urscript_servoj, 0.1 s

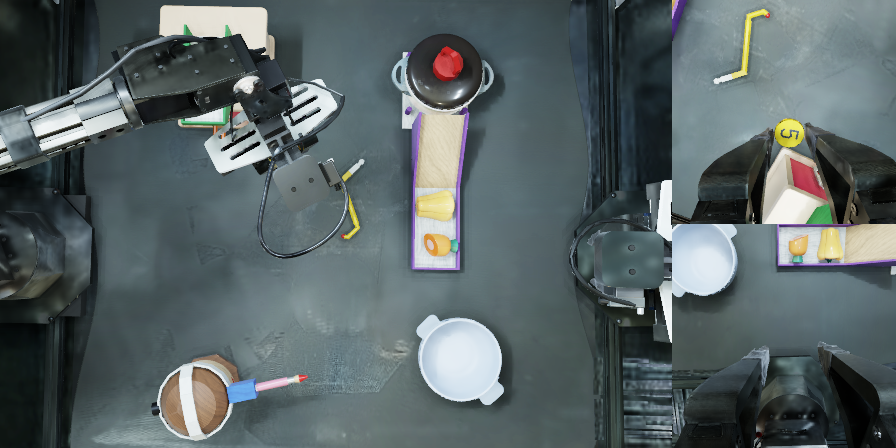R joints 0 -50 37 0 82 1, -5 -296 253, -1 34 -94, 100 0 -1, 36. L joints 24 14 -2 -15 77 87, 128 61 158, -22 -13 -97, -50 87 0, 24. Camera -3 1 854, 6 -1 -100, 0 -100 1
servoj([-0.0054, -0.8751, 0.6460, 0.0072, 1.4342, 0.0143]) # right
rq_move(104) # right
servoj([0.4260, 0.2448, -0.0290, -0.2634, 1.3420, 1.5156]) # left
rq_move(155) # left

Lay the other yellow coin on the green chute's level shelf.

rq_move(107) # right
servoj([0.5964, 0.1314, 0.0326, -0.2612, 1.3945, 1.5451]) # left
rq_move(255) # left
